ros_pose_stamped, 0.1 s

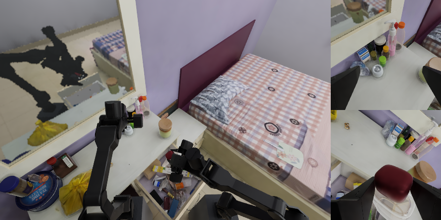R 208 15 175, 57 65 -50, 81 -37 46, 41. L 358 233 289, 77 1 -64, 2 -100 0, 86. Camera -97 46 885, 64 -1 -77, -2 -100 0
right_pose: {position: {x: 0.2080, y: 0.0150, z: 0.1747}, orientation: {x: -0.661, y: -0.558, z: -0.496, w: 0.074}}
right_gripper: {position: 0.0411}
left_pose: {position: {x: 0.3577, y: 0.2331, z: 0.2889}, orientation: {x: -0.905, y: -0.006, z: -0.426, w: 0.005}}
left_gripper: {position: 0.0860}

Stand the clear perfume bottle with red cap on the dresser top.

right_pose: {position: {x: 0.2271, y: 0.0317, z: 0.1762}, orientation: {x: -0.683, y: -0.520, z: -0.505, w: 0.088}}
right_gripper: {position: 0.0306}
left_pose: {position: {x: 0.3577, y: 0.2331, z: 0.2889}, orientation: {x: -0.905, y: -0.006, z: -0.426, w: 0.006}}
